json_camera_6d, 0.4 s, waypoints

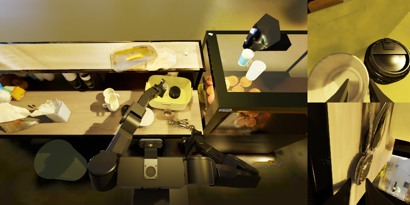R 296 209 1330, -4 -46 89, -6 -89 -46, 19. L 85 -107 1429, 56 -23 79, 74 56 -36, 26. Camera 1280, -2 -50 -87
{"right": {"position": [0.296, 0.209, 1.330], "rotation": [-0.997, 0.074, -0.010, -0.061, -0.886, -0.459], "gripper": 0.019}, "left": {"position": [0.085, -0.107, 1.429], "rotation": [0.364, -0.793, -0.488, 0.741, 0.564, -0.364], "gripper": 0.026}}

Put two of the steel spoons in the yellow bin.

{"right": {"position": [0.288, 0.199, 1.341], "rotation": [-0.997, 0.068, -0.021, -0.051, -0.892, -0.449], "gripper": 0.020}, "left": {"position": [0.086, -0.107, 1.428], "rotation": [0.362, -0.797, -0.484, 0.746, 0.559, -0.362], "gripper": 0.027}}
